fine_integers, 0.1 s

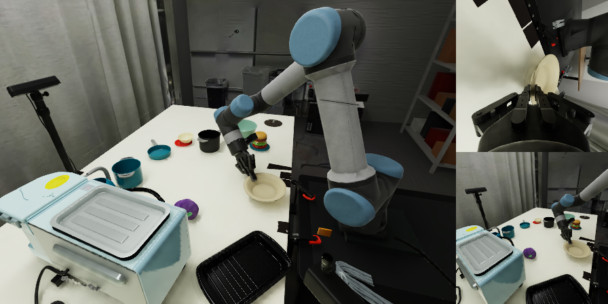R 384 -81 54, -55 47 -69, -52 46 72, 10. Camera 298 660 608, 21 -83 -51, -97 -24 0
38407,-8094,5437,10872,-23833,-10073,958

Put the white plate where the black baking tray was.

38125,-8013,5444,10977,-23711,-10108,0
